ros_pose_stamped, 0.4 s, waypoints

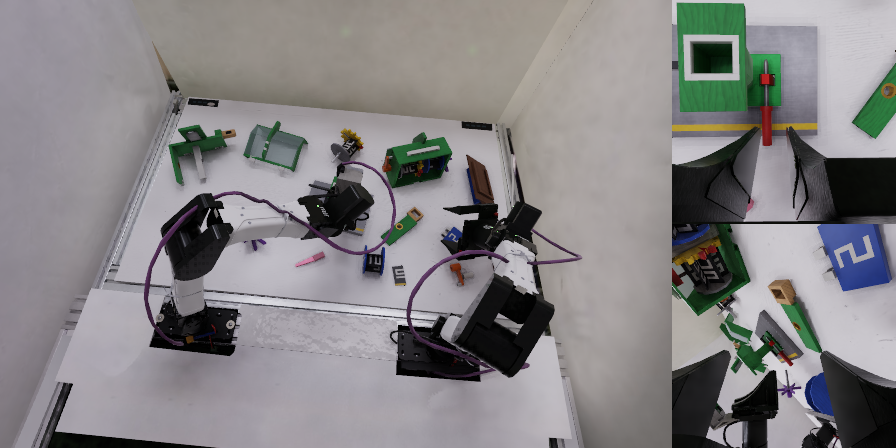R 300 -320 104, 66 31 -69, -70 -9 -71, 88. L 315 -45 87, 74 -16 -65, -18 -98 4, 27. Camera -161 -50 922, 47 3 -88, 10 -99 2
right_pose: {position: {x: 0.2996, y: -0.3204, z: 0.1043}, orientation: {x: -0.718, y: 0.573, z: -0.174, w: 0.355}}
right_gripper: {position: 0.0876}
left_pose: {position: {x: 0.3150, y: -0.0449, z: 0.0871}, orientation: {x: 0.906, y: -0.074, z: 0.413, w: 0.057}}
left_gripper: {position: 0.0272}

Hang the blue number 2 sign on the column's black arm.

right_pose: {position: {x: 0.2966, y: -0.3432, z: 0.0901}, orientation: {x: -0.656, y: 0.697, z: -0.111, w: 0.268}}
left_pose: {position: {x: 0.3023, y: 0.0014, z: 0.1180}, orientation: {x: 0.927, y: -0.072, z: 0.350, w: 0.113}}
left_gripper: {position: 0.0275}
